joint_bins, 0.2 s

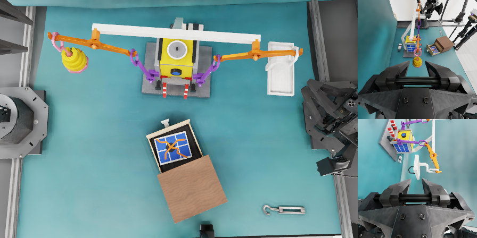R joints 73 -30 68 -64 107 46, 17 -286 225, 71 68 -15, 13 9 99, 33. L joints 90 -46 43 120 -95 -92, 114 290 308, -6 -86 -51, -100 6 2, 49. Camera -150 0 778, 20 -1 -98, -2 -100 0

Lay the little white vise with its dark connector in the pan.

110 124 115 140 130 119 137 128 128 128 128 128 128 202
